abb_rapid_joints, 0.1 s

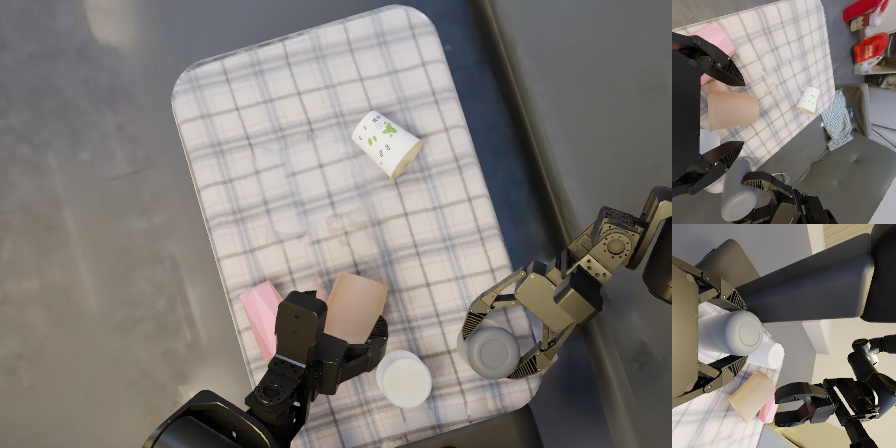R joints -32 -45 76 -64 -22 -45 69, 222 -125 95, -46 77 -43, 85 52 2, 70. L joints 0 32 -30 -122 46 59 9, 340 29 107, 38 -54 -75, -59 -77 25, 91. Camera 363 41 1169, 8 -2 -100, -30 -95 0
T_ROB_R: MoveAbsJ [-31.7,-45.3,75.7,-64.2,-22.2,-44.8,68.6], vmax, fine, tool0;
T_ROB_R: g_MoveTo 70.4;
T_ROB_L: MoveAbsJ [0.2,32.0,-30.0,-121.7,45.9,59.2,9.0], vmax, fine, tool0;
T_ROB_L: g_MoveTo 90.8;

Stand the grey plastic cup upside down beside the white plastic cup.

T_ROB_R: MoveAbsJ [-29.9,-42.2,75.5,-57.8,-25.6,-48.4,71.3], vmax, fine, tool0;
T_ROB_R: g_MoveTo 64.7;
T_ROB_L: MoveAbsJ [-1.7,28.4,-28.5,-119.6,47.3,64.6,11.6], vmax, fine, tool0;
T_ROB_L: g_MoveTo 91.2;
